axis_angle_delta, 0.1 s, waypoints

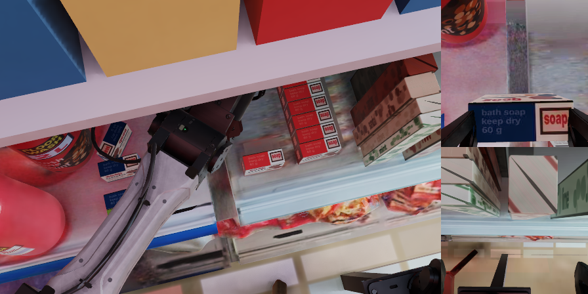R 192 -358 304, 44 0 -90, 0 -100 0, 98. L 377 18 164, 52 -3 -86, 0 -100 4, 68. Camera 130 41 885, 24 -6 -97, -23 -97 0

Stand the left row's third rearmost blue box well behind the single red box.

left position: 1.7 -4.4 -2.3; rotation: 0.65 0.59 0.47 3.5; gripper: 6.3
